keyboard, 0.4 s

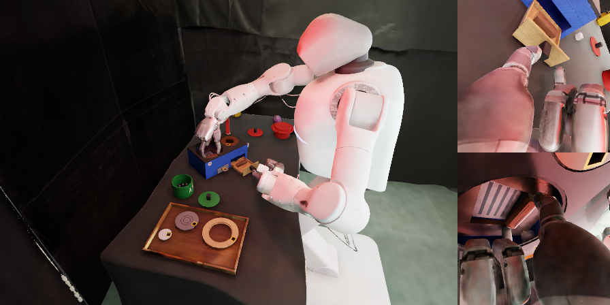R -84 704 991, 13 97 -22, 88 -1 47, 59, tips -52 -62 200, -50 -133 201, -24 -78 95, -3 -79 90, 15 -86 80. L 130 730 907, -61 17 78, 79 0 62, 31, tips -48 75 196, -47 115 196, -26 77 97, -6 78 92, 12 85 81. Camera 784, 0 58 82, 100 0 0

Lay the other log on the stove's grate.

R> r12 x1 L> z3
